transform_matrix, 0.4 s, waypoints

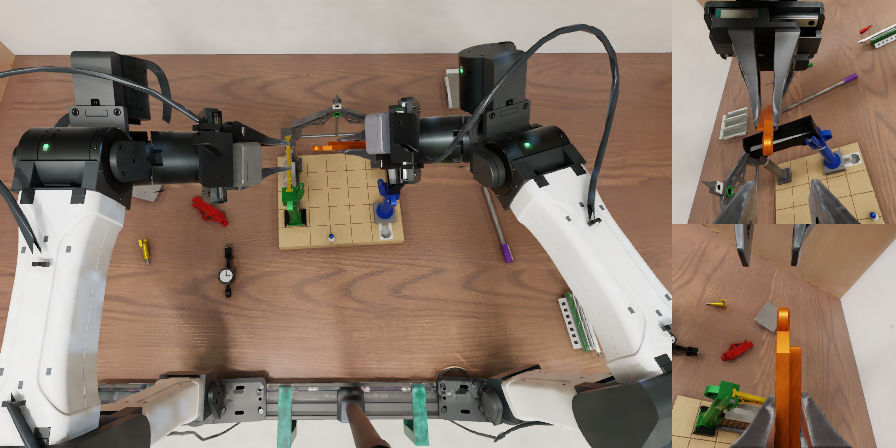R 335 12 318, 12 94 -32, 88 4 47, 10. L 302 98 349, 22 -90 -38, -89 -3 -46, 26. Camera 62 32 784, 33 -1 -94, 0 -100 0
right matrix: -0.458 0.881 0.122 0.335 0.337 0.045 0.940 0.012 0.823 0.472 -0.317 0.318; gripper: 0.010
left matrix: -0.400 -0.890 0.219 0.302 -0.435 -0.026 -0.900 0.098 0.807 -0.455 -0.376 0.349; gripper: 0.026

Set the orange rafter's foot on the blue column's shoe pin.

right matrix: -0.461 0.879 0.123 0.335 0.336 0.044 0.941 0.012 0.821 0.475 -0.316 0.319; gripper: 0.000
left matrix: -0.423 -0.877 0.229 0.307 -0.428 -0.030 -0.903 0.108 0.799 -0.480 -0.362 0.359
